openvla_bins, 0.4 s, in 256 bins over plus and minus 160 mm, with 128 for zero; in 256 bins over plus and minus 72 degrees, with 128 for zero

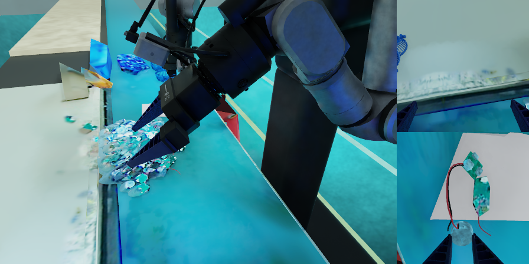R -71 -166 1058, 0 85 53, -98 10 -17, 22. L -99 15 441, -80 57 19, -14 -48 87, 103. Camera 481, 0 -85 -52

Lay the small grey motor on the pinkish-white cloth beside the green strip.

128 146 139 128 128 128 28 128 128 128 128 128 128 255
